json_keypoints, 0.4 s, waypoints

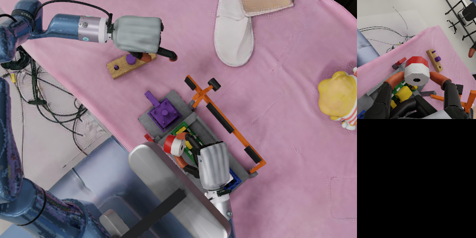R 301 77 158, -14 81 -58, 60 53 60, 44, tips 29 98 121, 23 135 140, 4 69 73, -14 77 68, -33 79 67. L 407 262 215, 19 -45 -87, 57 -68 47, 53, tips -17 86 127, -3 132 151, 7 71 81, 25 77 72, 45 80 77. Camera 223 -9 1374, 10 11 -99, 74 -67 0
{"right": {"points": [318.1, -20.1, 226.9, 282.4, 59.6, 138.7, 320.5, 93.6, 177.1], "thumb": [28.6, 98.5, 120.9], "index": [22.6, 134.5, 140.2], "middle": [3.6, 69.1, 73.4], "ring": [-13.6, 77.3, 67.6], "little": [-32.5, 79.4, 67.3]}, "left": {"points": [384.9, 316.4, 319.5, 427.9, 237.6, 232.0, 386.5, 286.8, 197.7], "thumb": [-16.6, 86.0, 127.5], "index": [-3.1, 131.9, 151.3], "middle": [7.0, 71.3, 80.7], "ring": [24.7, 76.8, 71.6], "little": [45.0, 79.6, 77.0]}}

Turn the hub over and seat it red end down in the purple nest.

{"right": {"points": [291.7, 36.0, 234.9, 295.2, 103.1, 135.0, 302.6, 117.4, 146.8], "thumb": [28.7, 98.3, 121.1], "ring": [-13.6, 77.3, 67.5]}, "left": {"points": [386.9, 315.8, 314.8, 432.4, 235.0, 228.6, 386.0, 289.3, 191.0], "thumb": [-16.7, 86.8, 126.7], "index": [-3.1, 131.1, 151.2], "little": [45.1, 79.6, 77.2]}}
